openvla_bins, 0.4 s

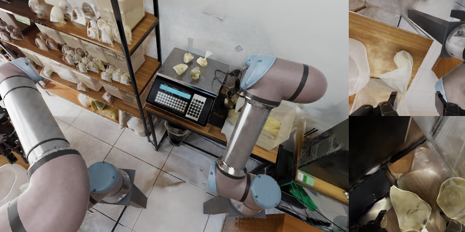R 394 -137 1248, -5 47 88, 86 -42 27, 77. L -548 159 681, 15 86 49, 98 -6 -20, 60. Camera 1058, 2 -48 -88

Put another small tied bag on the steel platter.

128 130 133 127 128 129 109 128 128 128 128 128 128 175
